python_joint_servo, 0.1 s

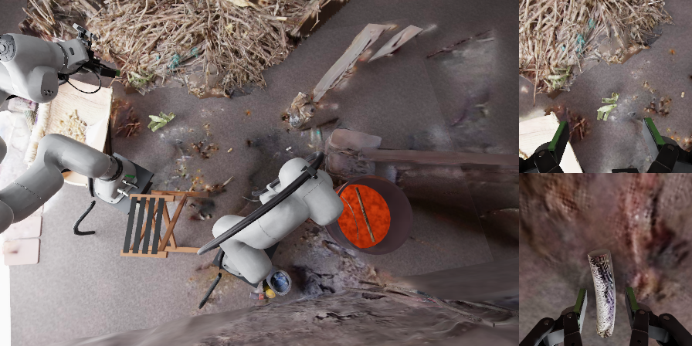R joints -22 44 0 -157 1 201 60, 278 -479 17, -1 0 -100, -99 -15 1, 52. L joints 4 -63 6 -161 2 127 10, 353 412 561, 50 0 -87, -1 -100 -1, 91. Camera 91 -384 1424, 19 10 -98, 47 -88 0
right.servo_j([-0.392, 0.769, 0.004, -2.744, 0.016, 3.512, 1.045])
right.gripper.move(0.052)
left.servo_j([0.073, -1.097, 0.100, -2.803, 0.031, 2.225, 0.179])
left.gripper.move(0.091)

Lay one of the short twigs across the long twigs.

right.servo_j([-0.391, 0.774, 0.003, -2.742, 0.018, 3.517, 1.046])
